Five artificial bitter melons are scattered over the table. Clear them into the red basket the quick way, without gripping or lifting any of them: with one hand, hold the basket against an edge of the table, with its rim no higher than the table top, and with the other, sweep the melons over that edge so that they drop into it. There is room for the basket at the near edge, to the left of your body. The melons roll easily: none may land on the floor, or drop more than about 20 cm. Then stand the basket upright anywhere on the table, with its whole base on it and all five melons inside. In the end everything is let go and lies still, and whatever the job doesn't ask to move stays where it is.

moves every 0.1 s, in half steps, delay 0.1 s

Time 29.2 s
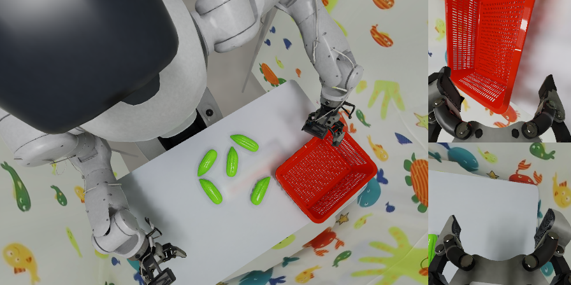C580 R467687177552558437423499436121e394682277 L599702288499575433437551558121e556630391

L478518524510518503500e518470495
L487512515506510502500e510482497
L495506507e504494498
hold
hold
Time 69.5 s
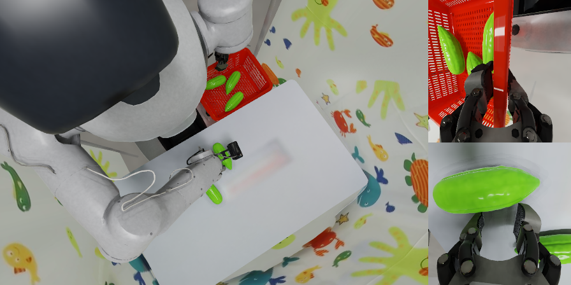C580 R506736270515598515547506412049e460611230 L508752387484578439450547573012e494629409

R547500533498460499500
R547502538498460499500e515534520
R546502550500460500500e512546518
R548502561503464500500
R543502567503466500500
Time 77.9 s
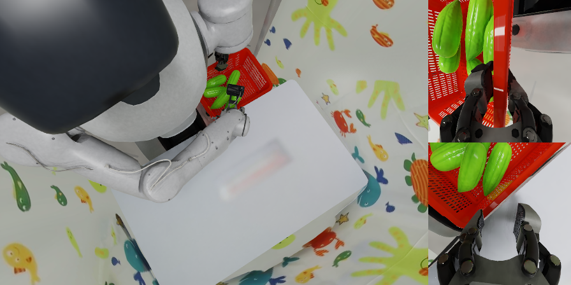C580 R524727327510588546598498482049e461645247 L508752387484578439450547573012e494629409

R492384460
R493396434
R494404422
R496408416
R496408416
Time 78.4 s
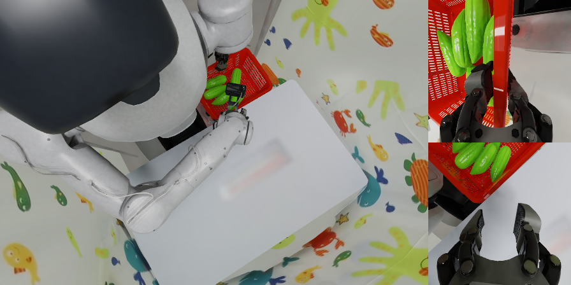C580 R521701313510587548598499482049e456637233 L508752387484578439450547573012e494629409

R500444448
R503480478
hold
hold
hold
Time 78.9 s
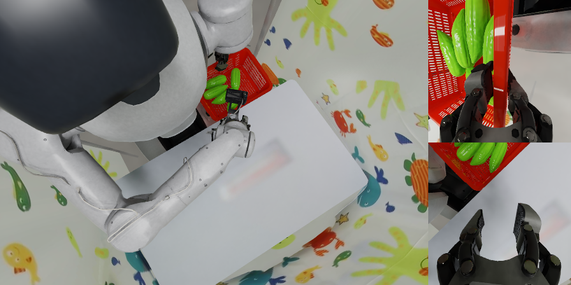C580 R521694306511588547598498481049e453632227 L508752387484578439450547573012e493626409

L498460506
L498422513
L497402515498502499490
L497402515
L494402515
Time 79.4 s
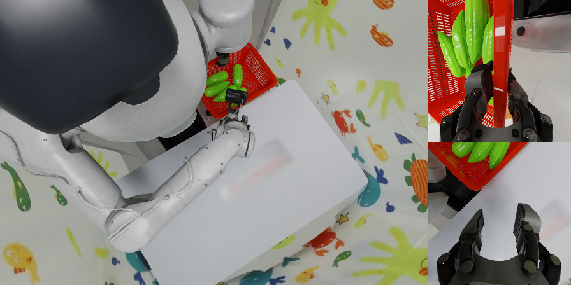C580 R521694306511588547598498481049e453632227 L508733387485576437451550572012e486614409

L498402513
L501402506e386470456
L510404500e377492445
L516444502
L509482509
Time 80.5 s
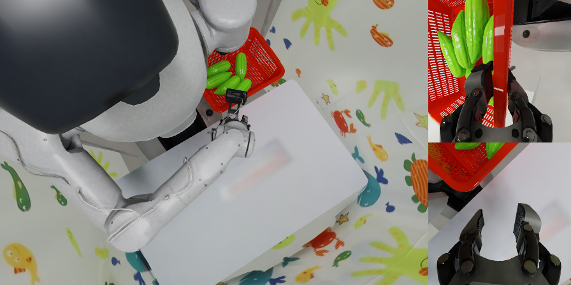C580 R521694306511588547598498481049e453632227 L509714386484577438452549573012e472605404

L497500508
L497500508
L497500508
L498500506
L499500504
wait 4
L513502478502502501490
L527502455
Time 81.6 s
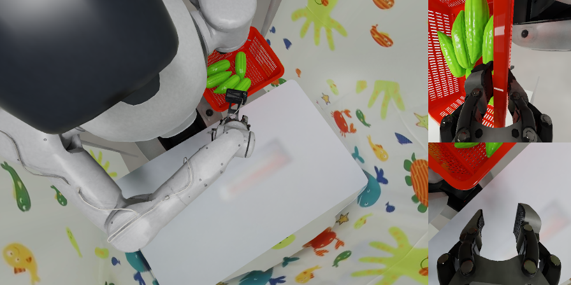C580 R521694306511588547598498481049e453632227 L510714386484578440451546573012e472605404

L537500438
L537500438e493528495
L537500438e493534495
L541500436
L539500437
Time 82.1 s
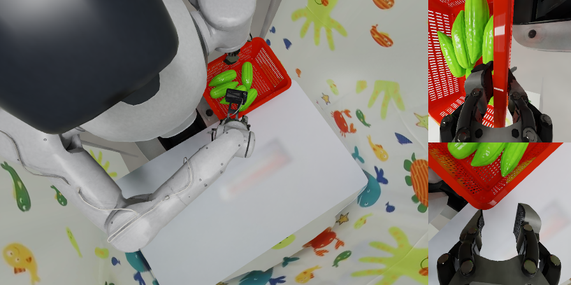C580 R521694306511588547598498481049e453632227 L519714370483578440451546574012e473610404

L538500439
L538500439
L538500436
L538500436
L536498435
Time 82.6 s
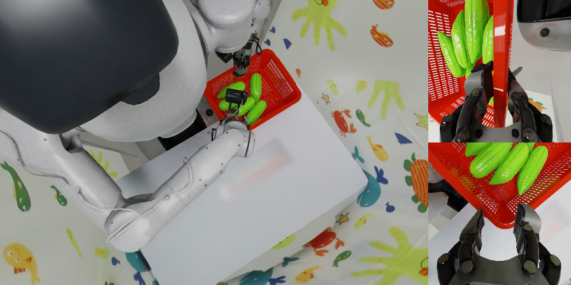C580 R521694306511588547598498481049e453632227 L528715357483578440451546574012e478616406

L536498435
L537498433
L536498435
L536498435
L536500435e552530510
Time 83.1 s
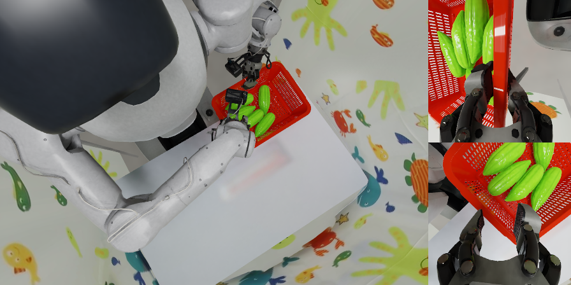C580 R521694306511588547598498481049e453632227 L536715344483579440451546574012e485624407

L537500433e559528510
L529514442
L525528447
L515530469
L506524485e532506503
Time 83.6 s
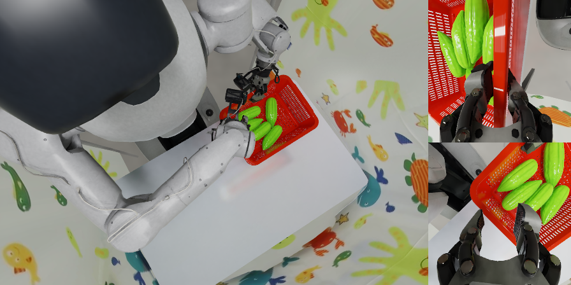C580 R521694306511588547598498481049e453632227 L543719332483578440452547574012e495631408

L501516496e526492508
L496510499
L497506500502500501540
L497504500502500501540
L498502499502500501536
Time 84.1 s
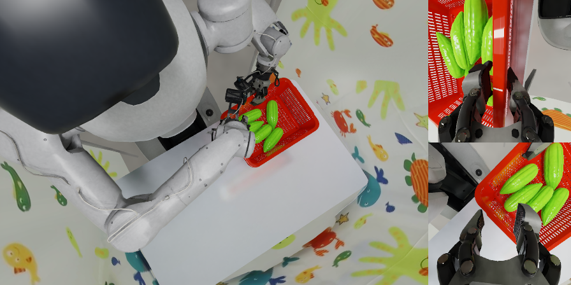C580 R521694306511588547598498482049e453632227 L543721332483578440452547574045e498631409

L500502500500500500516
L501502498500500500505
hold
hold
hold
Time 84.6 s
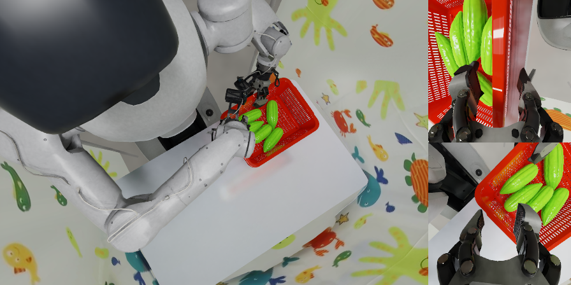C580 R521694306511588547598498482049e453632227 L543721332483578440452547574055e498630409

L504482512
L509462529
L514440549
L517428559
L520420568
L521416571
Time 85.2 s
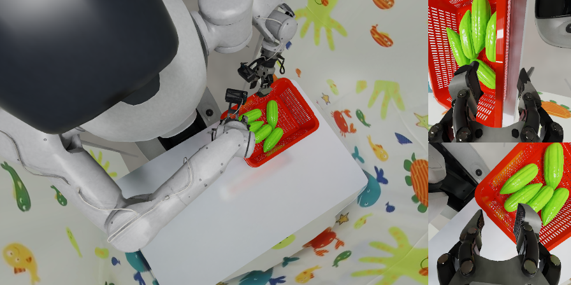C580 R521694306511588547598498482049e453632227 L546706342482577439451547574055e495622411

L514450546e474478499
L507484517e483504496
L504498498
hold
hold
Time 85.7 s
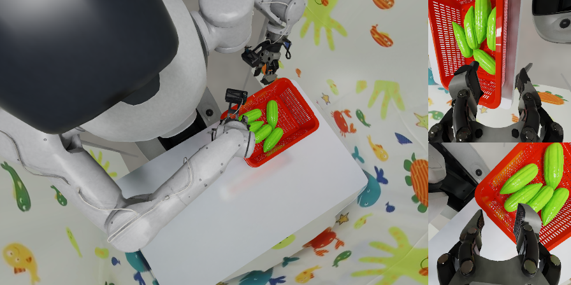C580 R521694306511588547598498482049e453632227 L548700348483578440452546574055e492617411

hold
hold
hold
hold
hold
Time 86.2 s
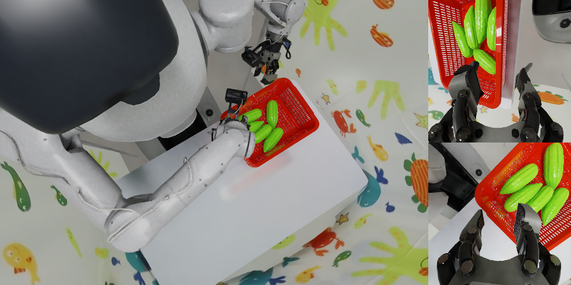C580 R521694306511588547598498482049e453632227 L548700348483578440451546574055e492617411

hold
hold
hold
hold
hold
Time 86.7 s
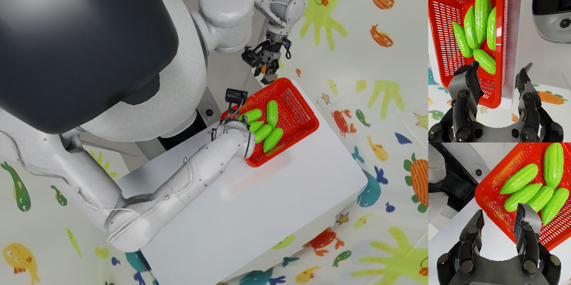C580 R521694306511588547598498482049e453632227 L548700348483578440452546574055e492617411

done
